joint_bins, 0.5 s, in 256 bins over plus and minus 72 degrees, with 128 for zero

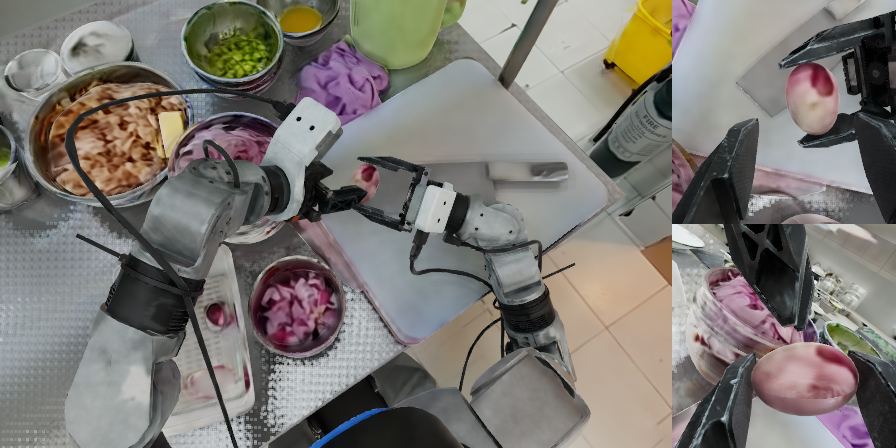R joints 2 -27 -28 -35 16 11 49, 283 -172 149, 80 59 3, 50 -71 49, 49. L joints -117 20 -71 37 -92 59 -34, 286 -148 168, -5 -76 -65, -96 -15 25, 50. Camera 103 -11 618, 30 -21 -93, -57 -82 0

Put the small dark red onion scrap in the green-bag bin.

138 125 113 119 131 142 123 132 122 149 125 106 133 142 125 158
